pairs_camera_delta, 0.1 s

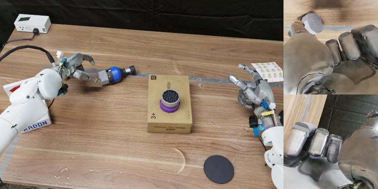R 299 -61 933, -82 -49 30, -51 38 -77, 95, tips -55 -115 232, -54 -227 230, -13 -144 130, 6 -146 130, 25 -150 123. L -174 -74 1046, 47 38 80, -36 -74 56, 74, tips -44 124 237, -46 209 236, -12 143 138, 9 144 134, 28 149 125. Camera 849, 0 -60 -80

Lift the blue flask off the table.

L: position x=+3 y=+1 z=+3 rotation rx=-0.1 ry=-0.1 rz=+0.3 grip=+1
